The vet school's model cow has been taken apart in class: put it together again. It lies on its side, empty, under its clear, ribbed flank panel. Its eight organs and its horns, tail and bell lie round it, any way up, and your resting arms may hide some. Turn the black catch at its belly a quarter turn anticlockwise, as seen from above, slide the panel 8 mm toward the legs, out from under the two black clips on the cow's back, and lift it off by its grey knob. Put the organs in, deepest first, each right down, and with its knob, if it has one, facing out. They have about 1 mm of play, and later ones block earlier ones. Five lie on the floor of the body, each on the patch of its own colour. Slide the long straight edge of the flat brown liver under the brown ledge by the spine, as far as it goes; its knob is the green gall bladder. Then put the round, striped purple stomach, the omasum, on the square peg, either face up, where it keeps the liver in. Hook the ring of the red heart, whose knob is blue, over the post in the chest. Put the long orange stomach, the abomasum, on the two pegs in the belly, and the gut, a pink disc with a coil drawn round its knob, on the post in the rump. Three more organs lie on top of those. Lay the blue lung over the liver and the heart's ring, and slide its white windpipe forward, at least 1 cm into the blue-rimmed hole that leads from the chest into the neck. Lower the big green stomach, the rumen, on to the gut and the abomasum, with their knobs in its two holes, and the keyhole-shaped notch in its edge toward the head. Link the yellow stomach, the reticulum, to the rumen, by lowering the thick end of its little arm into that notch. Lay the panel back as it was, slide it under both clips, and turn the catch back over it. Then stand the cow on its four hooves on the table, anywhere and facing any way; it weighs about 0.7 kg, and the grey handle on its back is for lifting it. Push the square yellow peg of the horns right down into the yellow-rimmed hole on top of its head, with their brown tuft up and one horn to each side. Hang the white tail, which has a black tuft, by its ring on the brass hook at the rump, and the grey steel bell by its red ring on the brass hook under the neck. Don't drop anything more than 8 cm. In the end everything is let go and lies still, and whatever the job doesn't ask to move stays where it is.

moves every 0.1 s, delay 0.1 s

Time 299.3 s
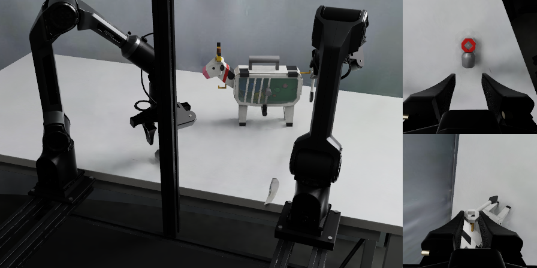C529 R577646600481570569500570428025 L469671548487598517417499444046

R499498499
hold
hold
hold
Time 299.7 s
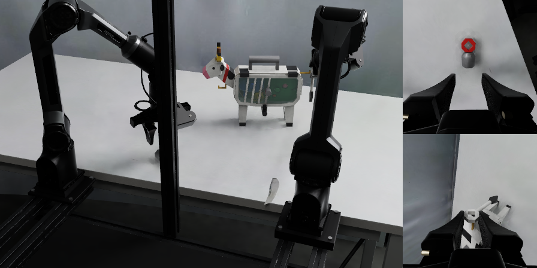C529 R577646600481570569500570429025 L469671548487598517417499444046

hold
R499500499
R499500499500501501490
hold
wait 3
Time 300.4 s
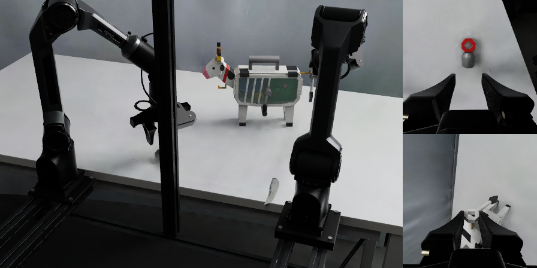C529 R577646600481570569499570429025 L469671548487598517417499444046

R498499500
R496500499
R494500499
R492500500
R493500500
R496500500
